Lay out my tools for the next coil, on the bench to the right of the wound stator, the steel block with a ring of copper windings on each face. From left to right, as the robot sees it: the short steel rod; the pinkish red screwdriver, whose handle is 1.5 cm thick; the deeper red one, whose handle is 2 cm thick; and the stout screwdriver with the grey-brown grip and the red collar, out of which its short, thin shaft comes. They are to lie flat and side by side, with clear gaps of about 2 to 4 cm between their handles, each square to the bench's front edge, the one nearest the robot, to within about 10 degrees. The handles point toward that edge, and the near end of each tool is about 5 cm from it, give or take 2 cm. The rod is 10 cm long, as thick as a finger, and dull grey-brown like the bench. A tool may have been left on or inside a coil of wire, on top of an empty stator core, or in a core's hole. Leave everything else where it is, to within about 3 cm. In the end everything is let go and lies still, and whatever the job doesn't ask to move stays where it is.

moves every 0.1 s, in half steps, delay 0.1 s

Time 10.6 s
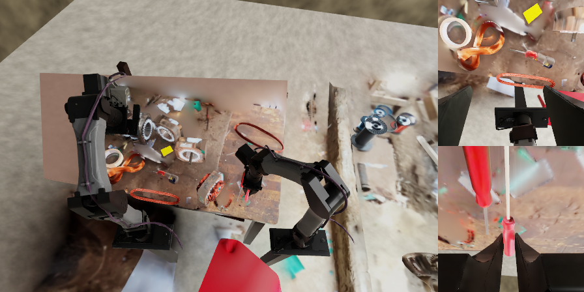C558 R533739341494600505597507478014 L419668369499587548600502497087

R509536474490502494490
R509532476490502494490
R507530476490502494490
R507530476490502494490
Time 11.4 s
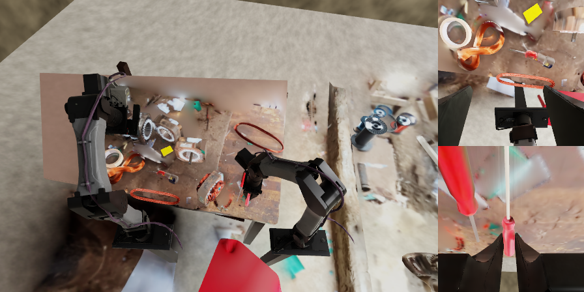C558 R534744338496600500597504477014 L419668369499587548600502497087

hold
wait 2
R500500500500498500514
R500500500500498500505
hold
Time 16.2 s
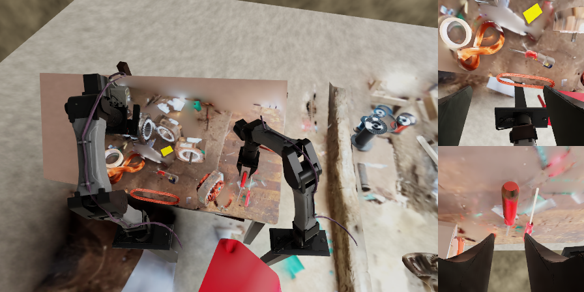C558 R530734360496599485597500477037 L419668369499587548600502497087

R506536490496504496500
R507538486496504496500
R505540488496504496500
R507536486496506496500
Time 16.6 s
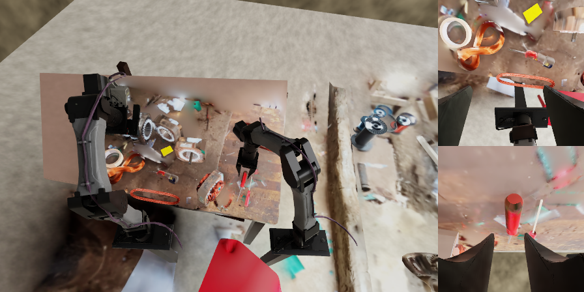C558 R530738361496599485597501476037 L419668369499587548600502497087

R507532486496506496500
R507530486496506496500
R505530488496504496500
R505526488498504496500
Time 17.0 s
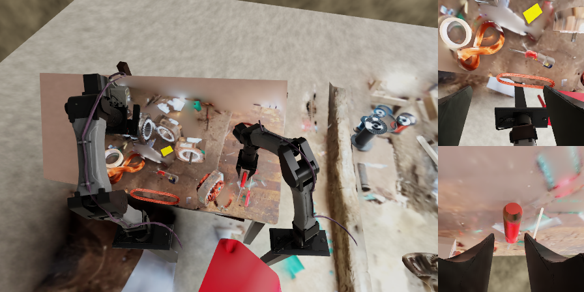C558 R530741360496599485597500476037 L419668369499587548600502497087

R505524488498504498500
R507522486498504498500
R507518488496504496500
R507514488496504496500
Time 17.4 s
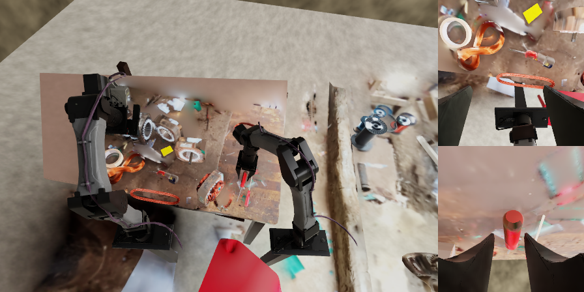C558 R530743360496599485597500476037 L419668369499587548600502497087

R505514488498504496500
R504512490
R506510490
R504508492
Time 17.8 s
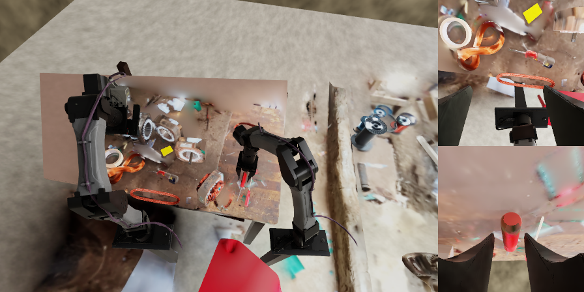C558 R531744360496599484597500476037 L419668369499587548600502497087

R502504494
R500502496
hold
hold
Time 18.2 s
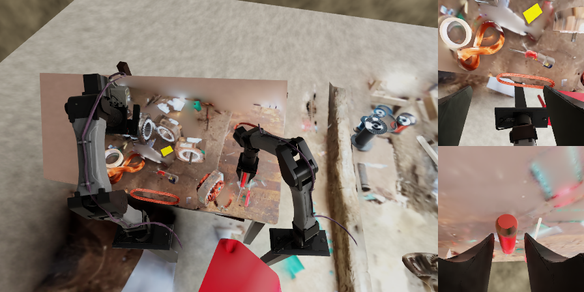C558 R531745359497599483597498474037 L419668369499587548600502497087

hold
R500498502500500502463
R500498502500500502463
R500498500500500500482
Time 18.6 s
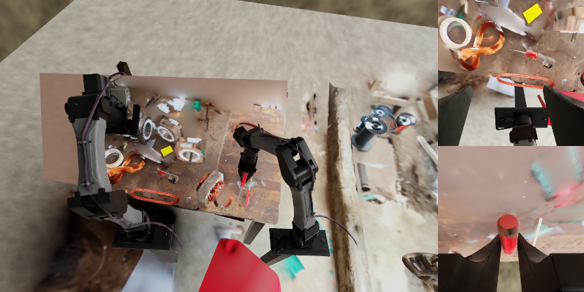C558 R531745359497599483596499474019 L419668369499587548600502497087

R500498500500500500482
R500498500500500500482
R500488502502500502490
R498478502504500504490
R496460504506500504490
R496440506508500506490
R496424508508500506490
R493418512510500506490
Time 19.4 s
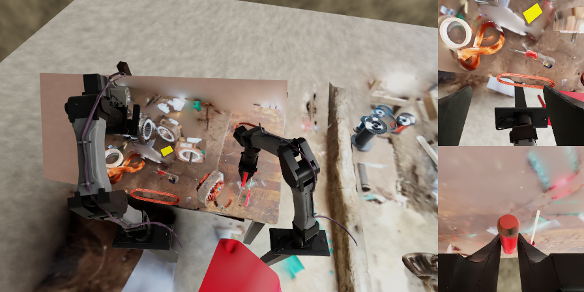C558 R532742358497599483596499474019 L419668369499587548600502497087

R489436519510500508490
R489454519510500506490
R491470514508500506490
R493474512506500504490
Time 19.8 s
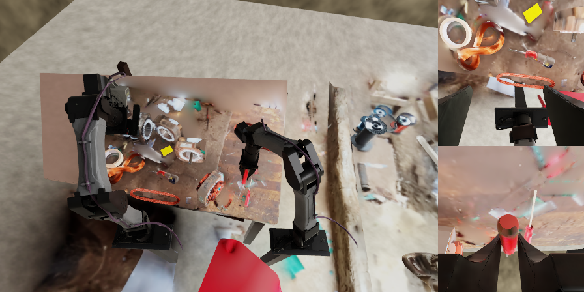C558 R531736358496599485596500474019 L419668369499587548600502497087

R493474512506500504490
R491474514506500504490
R493478512506500504490
R494484508504500504490
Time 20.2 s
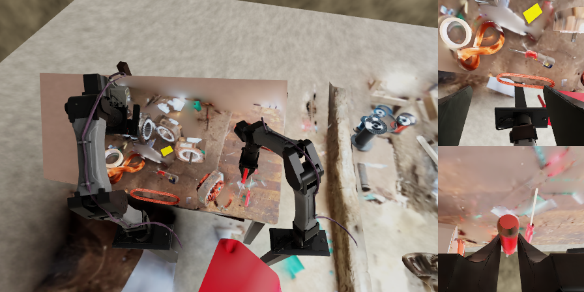C558 R530733360495599486596501474019 L419668369499587548600502497087

R498492502
hold
hold
hold
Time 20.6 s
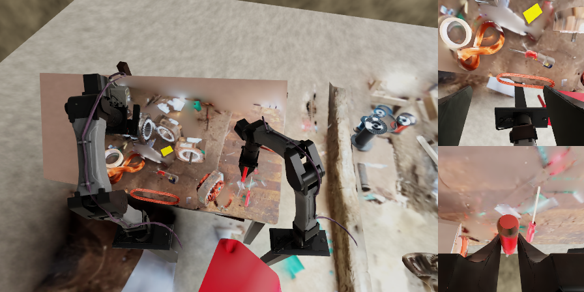C558 R530732360494599487596502474019 L419668369499587548600502497087

R502500500502494500490
R502498498502488500490
R504496494504474502490
R506494492506464504490
R508494490508454504490
R509496484508446504490
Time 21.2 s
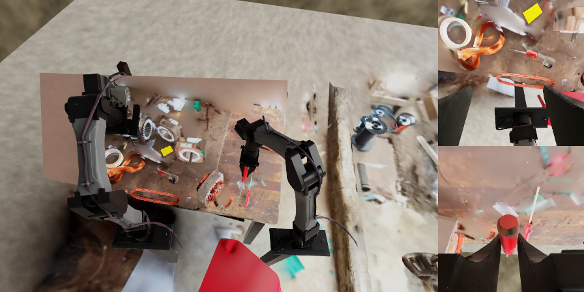C558 R531731360494599488598504482019 L419668369499587548600502497087

R511500479506440502490
R515504477506438500490
R517508477506438498490
R521510475506438496490
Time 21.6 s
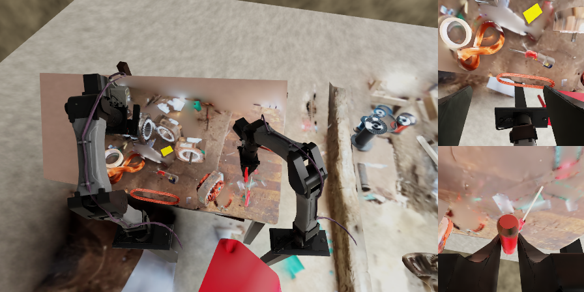C558 R531729359492599491599509508019 L419668369499587548600502497087

R521510475506438496490
R521512475506438496490
R521512477506438496490
R519512479506438496490
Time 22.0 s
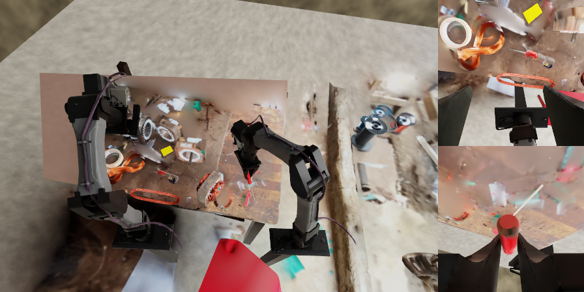C558 R532727356494600493593509535019 L419668369499587548600502497087

R519512481506438496490
R519512481508438496490
R519512481508436496490
R517512481506436496490
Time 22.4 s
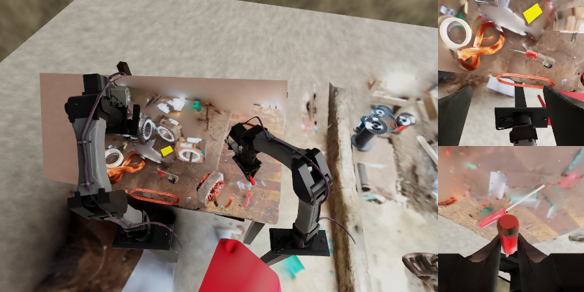C558 R534727353494600495580508560019 L419668369499587548600502497087

R517512481506438494490
R517514481506438494490
R517516483506438494490
R517516483506438494490
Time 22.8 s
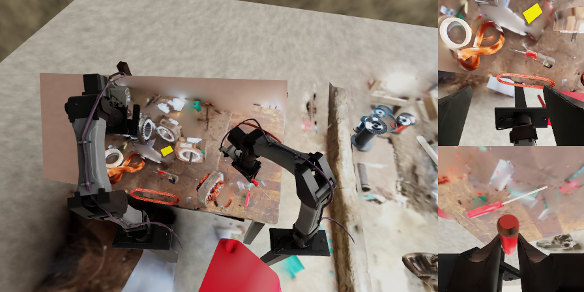C558 R535726351495600497560505580019 L419668369499587548600502497087

R517516483506438494490
R519516483506438492490
R517516483506438492490
R517516485506438492490
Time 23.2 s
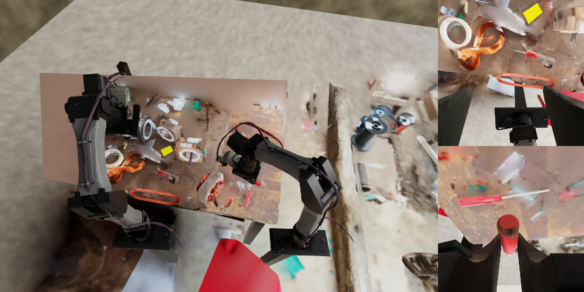C558 R536725349496600499535502594019 L419668369499587548600502497087

R517518485506438492490
R517518485506438490490
R517520483506438490490
R517522483506438490490
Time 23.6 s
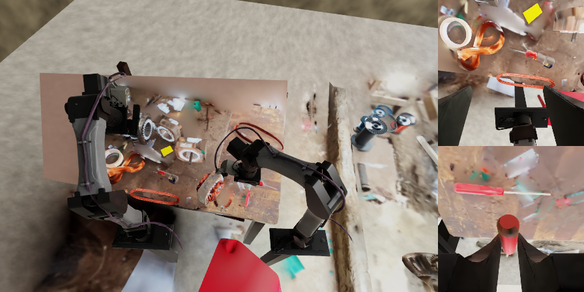C558 R538725347497600502507499600019 L419668369499587548600502497087

R517522485506438490490
R515522485505438488490
R515522485505438488490
R517522485505438486490
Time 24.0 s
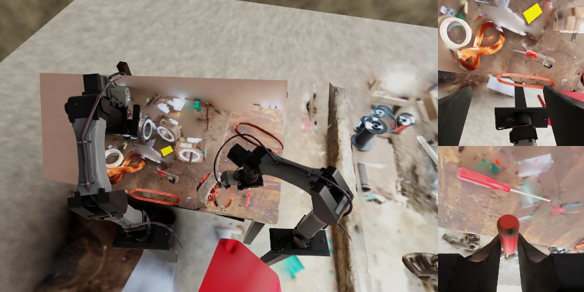C558 R539726344497600504479495598019 L419668369499587548600502497087

R517524485505438486490
R515524485505438486490
R515526485503438486490
R517526485503440486490
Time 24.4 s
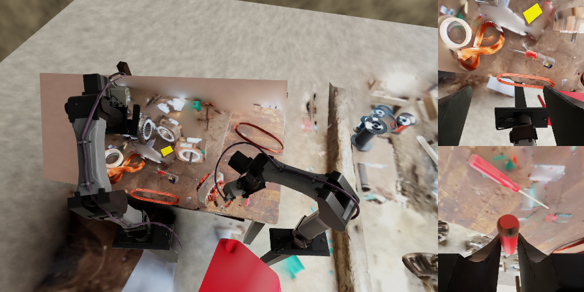C558 R540727342499600507453493588019 L419668369499587548600502497087

R517528485503440484490
R515528485503438484490
R515530485503438484490
R515530485503438482490
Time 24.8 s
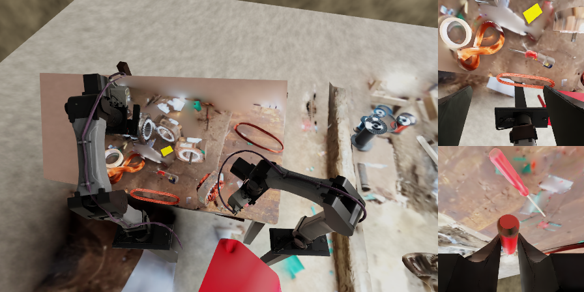C558 R541729340500600509430494571019 L419668369499587548600502497087

R517532485503438482490
R517534485503438482490
R517536485503440482490
R517538483503440480490
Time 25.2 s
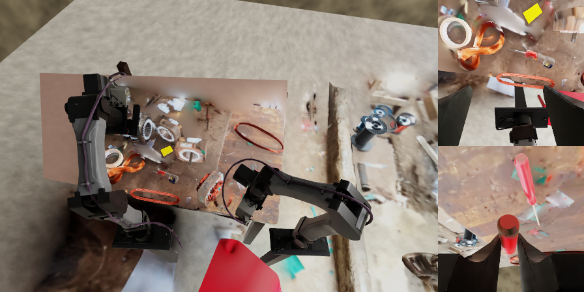C558 R542731338501599511413496549019 L419668369499587548600502497087

R517542485503446480490
R517546485503450482490
R516548489501464484490
R516546491501476486490
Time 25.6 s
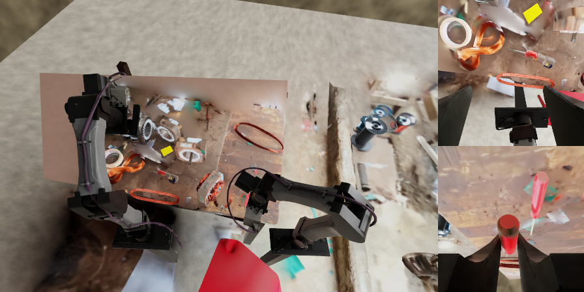C558 R543735337503599514404499528019 L419668369499587548600502497087

R514544493499484488490
R518546489497488486490
R520546489497490486490
R521546487497492486490
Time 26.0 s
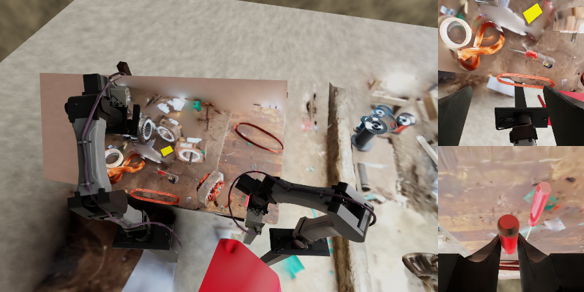C558 R542738337501599515402498522019 L419668369499587548600502497087

R522544489497494486490
R521544487497494486490
R522538489497494486490
R521532487497494486490
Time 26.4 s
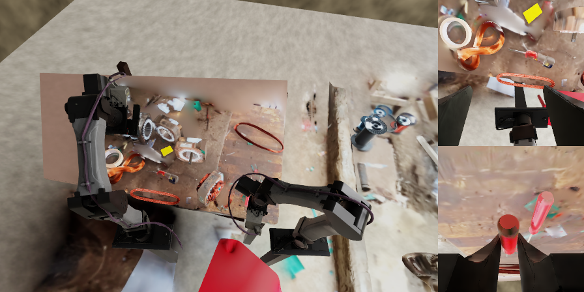C558 R542741337501599516402498521019 L419668369499587548600502497087

R520528489497494486490
R520528489497494486490
R520528489497494488490
R520526489497494488490
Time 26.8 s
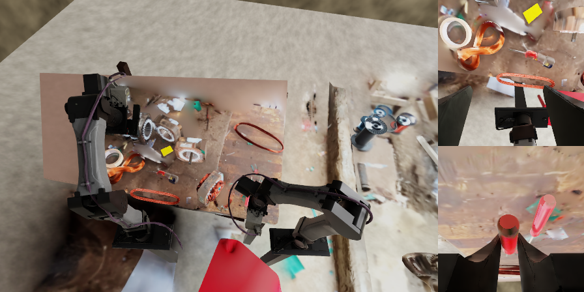C558 R543742337502599515402499521019 L419668369499587548600502497087

R518520491498496490490
R510512496500496494490
R504506498
hold
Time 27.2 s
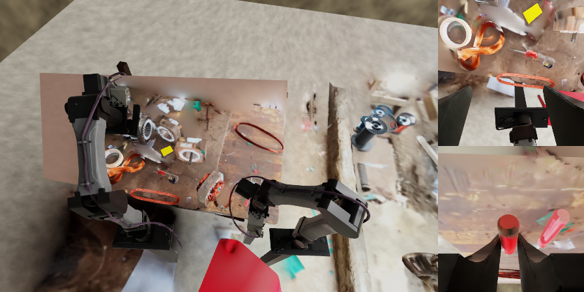C558 R545744336506599515402503518019 L419668369499587548600502497087

hold
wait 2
R500500500498500500514
R500500500498500500505
hold
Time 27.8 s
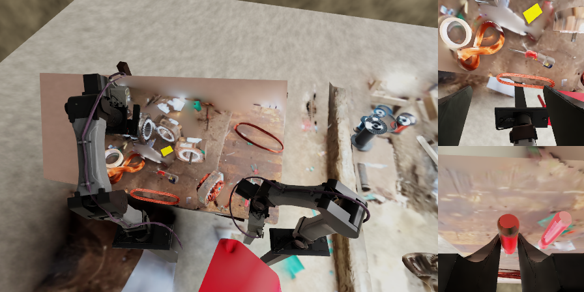C558 R545745335507599515402504518024 L419668369499587548600502497087

hold
hold
hold
hold
R498498500500502500511
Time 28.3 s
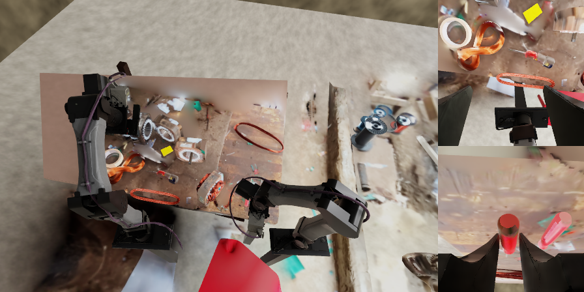C558 R545745335507599515402504517024 L419668369499587548600502497087

R496498500500502500511
R496498502500502502506
R496496502
R496496502
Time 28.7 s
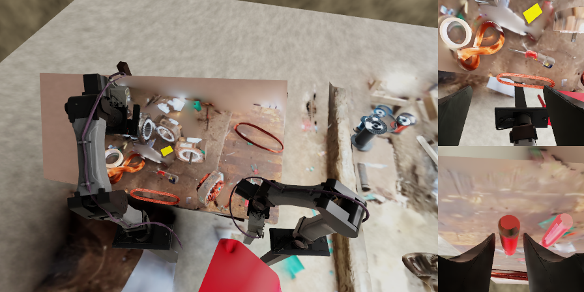C558 R545745335507599514402505517035 L419668369499587548600502497087

R494496502
R490484506504500508500 L504508498498494498476
R486474509509500512500 L508516498498490496476
R479450513515500521500 L516534493496478492487
R475432515519502529500 L524544491496468490500
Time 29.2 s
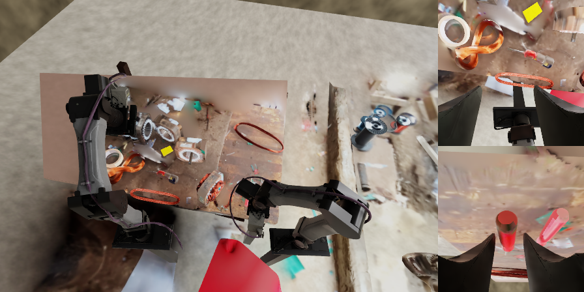C558 R544743336504599517402501517035 L419670369500588547600501499063

R477418517517502529500 L529548485495460488500
R483414515513504523500 L529550485495454486500
R487434513509504516500 L521538487498460490500
R501434516505512512500 L522538489498458490500
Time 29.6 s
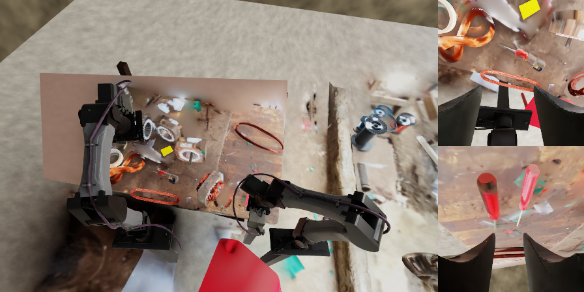C558 R541731338490596525402486517035 L423678368497590543599496515063

R521432517498522506500 L524544489500456490500
R519436519498522508500 L522538489498462490500
R527440521501530512500 L521542487498458490500
R549448518496538510500 L524546491500454490500
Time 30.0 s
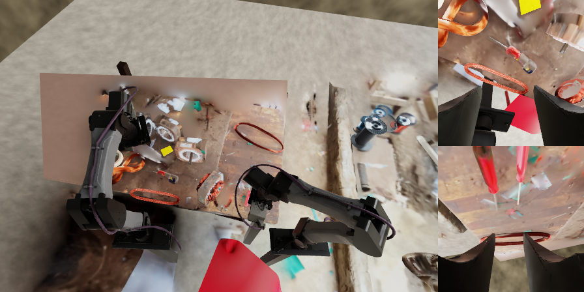C558 R543721341491596526405484525035 L427686367495591540594491532063

R541462514496532510500 L520536489500462494500
R543462516499536512500 L518538491500460494500
R555466512494540510500 L520542493502456494500
R571462515497548512500 L524552489500452492500
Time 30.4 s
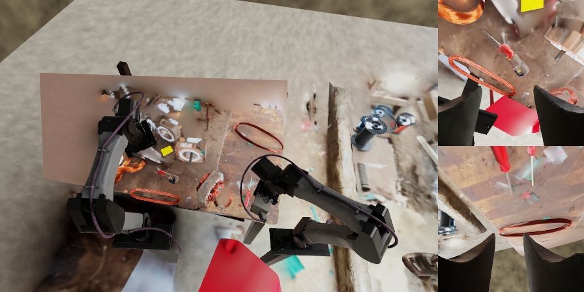C558 R552715344494596526411483543035 L431693366492592537587488548063

R571460517499550514500 L524554489500450492500
R573464515499548512500 L522552491502452494500
R573466515497548512500 L520550491504452494500
R573468515497548512500 L518548491504454496500
